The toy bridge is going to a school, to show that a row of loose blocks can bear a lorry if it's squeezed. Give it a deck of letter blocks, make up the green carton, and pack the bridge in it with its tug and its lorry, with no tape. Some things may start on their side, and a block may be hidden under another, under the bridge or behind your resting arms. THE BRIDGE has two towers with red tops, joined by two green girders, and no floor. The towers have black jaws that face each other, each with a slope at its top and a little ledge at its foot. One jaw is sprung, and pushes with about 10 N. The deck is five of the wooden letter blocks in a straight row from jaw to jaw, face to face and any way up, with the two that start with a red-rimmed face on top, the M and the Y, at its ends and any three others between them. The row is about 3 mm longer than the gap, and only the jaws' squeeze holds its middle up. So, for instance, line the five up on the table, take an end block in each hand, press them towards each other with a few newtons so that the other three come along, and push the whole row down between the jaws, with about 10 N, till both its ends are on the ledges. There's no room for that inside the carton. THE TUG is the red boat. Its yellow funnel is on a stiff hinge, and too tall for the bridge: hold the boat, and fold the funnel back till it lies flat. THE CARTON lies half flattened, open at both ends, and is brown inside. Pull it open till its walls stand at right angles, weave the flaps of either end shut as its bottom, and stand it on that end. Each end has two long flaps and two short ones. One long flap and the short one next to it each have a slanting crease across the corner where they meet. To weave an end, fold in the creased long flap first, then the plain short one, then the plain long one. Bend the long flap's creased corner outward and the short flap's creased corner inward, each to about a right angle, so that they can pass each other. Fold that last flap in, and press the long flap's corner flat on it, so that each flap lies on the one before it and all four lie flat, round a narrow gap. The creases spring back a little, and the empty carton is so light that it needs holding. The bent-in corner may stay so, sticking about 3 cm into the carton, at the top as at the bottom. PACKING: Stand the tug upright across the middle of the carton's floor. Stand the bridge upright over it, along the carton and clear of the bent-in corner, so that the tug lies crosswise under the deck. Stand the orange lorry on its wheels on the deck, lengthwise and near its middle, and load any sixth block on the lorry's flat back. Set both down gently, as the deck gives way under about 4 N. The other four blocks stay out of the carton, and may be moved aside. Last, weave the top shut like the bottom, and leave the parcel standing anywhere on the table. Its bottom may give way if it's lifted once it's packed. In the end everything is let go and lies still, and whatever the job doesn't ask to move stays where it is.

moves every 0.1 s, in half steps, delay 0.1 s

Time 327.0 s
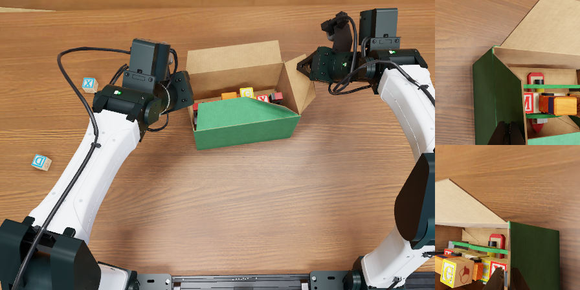C571 R544680358441569542580558517003 L481674343524581554593465511000

L550512511
L534538501496494502500
L521558497493492504500
L517570489491494504500
L511582481487494506500
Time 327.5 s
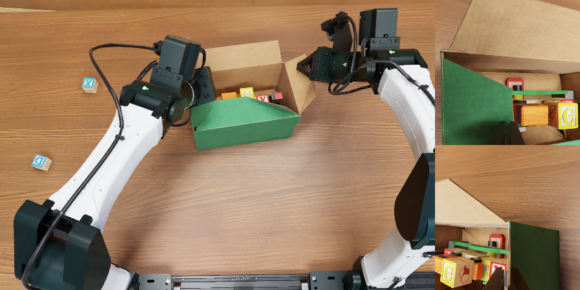C571 R544680358441569542580558517003 L491678345524580555593464511000

L502578481488496508500
L502536490492496506500
L502496499494496505500
L506462508497496504500
L508452516
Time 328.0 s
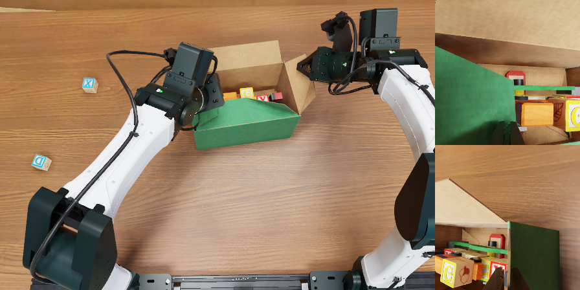C571 R544680358441569542580558517003 L494680344523582552593466513000

L498456541497498499500
L486474558488500499500
L484480577483502497500
L479490557488502497500
L487482555489506496500
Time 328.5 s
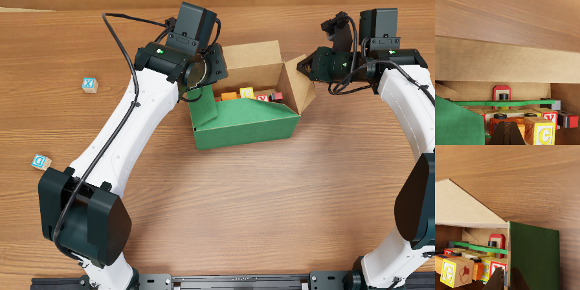C571 R544680358441569542580558517003 L494672356523585548593466515000

L492480548486508498500
L494478556488510497500
L491486549489508496500
L491496531494506496500
L485502525
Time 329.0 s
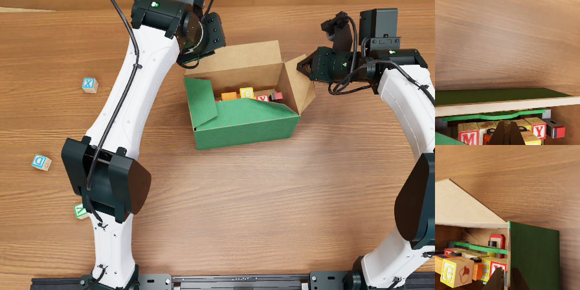C571 R544680358441569542580558517003 L495667365526588540593466514000

L481506520
L476508523
L473512522
L474514519496502502500
L475512517
